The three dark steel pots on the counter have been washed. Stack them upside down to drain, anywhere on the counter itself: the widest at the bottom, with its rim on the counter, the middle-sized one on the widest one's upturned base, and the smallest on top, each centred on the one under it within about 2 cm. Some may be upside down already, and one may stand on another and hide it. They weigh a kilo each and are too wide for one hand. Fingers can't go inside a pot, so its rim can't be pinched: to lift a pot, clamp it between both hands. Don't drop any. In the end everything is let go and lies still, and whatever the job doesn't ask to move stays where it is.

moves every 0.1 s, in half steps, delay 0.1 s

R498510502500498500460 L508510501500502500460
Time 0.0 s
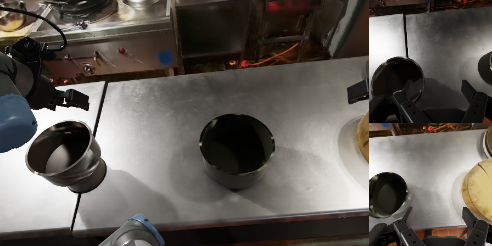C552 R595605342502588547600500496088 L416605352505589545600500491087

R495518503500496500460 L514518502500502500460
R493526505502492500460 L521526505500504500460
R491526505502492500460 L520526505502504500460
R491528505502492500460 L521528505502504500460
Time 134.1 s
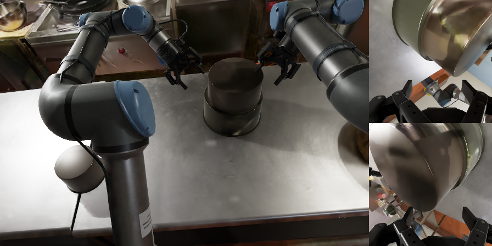C552 R556646408440572465580558484088 L497647412561563453576436513088

R491498477503508492500 L470500484506500503500
R492498483503506494500 L475500488
R488498482503506494500 L476502486504498503500
R484498484503506494500 L474504486506498501500
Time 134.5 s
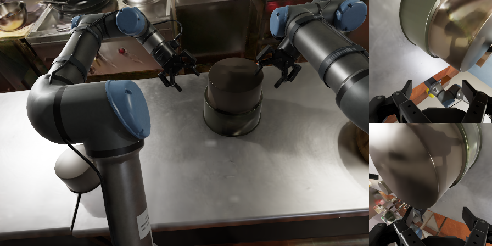C552 R555645405442576470581555482088 L492647410561565455577437511088

R479498479503508492500 L470504484508498503500
R479498481503508492500 L470502486506498503500
R479500481503508492500 L470502486506498503500
R479500481503508492500 L470502484506498503500
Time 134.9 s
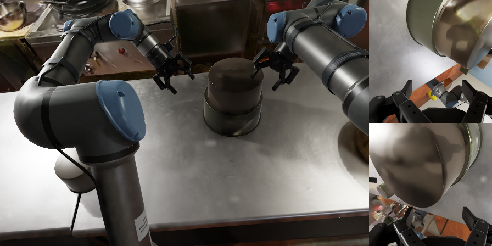C552 R551645401444579474583552479088 L487647407560568458577438510088

R479500481503508492500 L470502484506500503500
R480498481503506494500 L472502484506498503500
R478498483503506494500 L472504486506498503500
R474500482503506494500 L472504486506498503500
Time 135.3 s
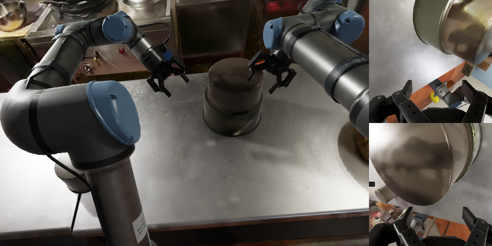C552 R548645398446582478584549476088 L481648405559570461578438509088

R470502484503506494500 L470504486506498503500
R472502484503506494500 L470504484506498503500
R472502484501506494500 L470504484506496503500
R472500484501506494500 L470504486506496503500
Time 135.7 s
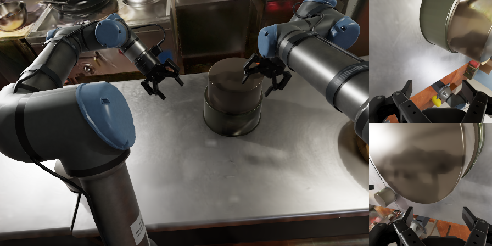C552 R543645395449584482585546474088 L476648402559573464579440508088

R470502484503506494500 L470504486506496503500
R474502484503506494500 L474504486506498503500
R472502484503504494500 L474504486506498503500
R471502488501504496500 L474502486506498503500
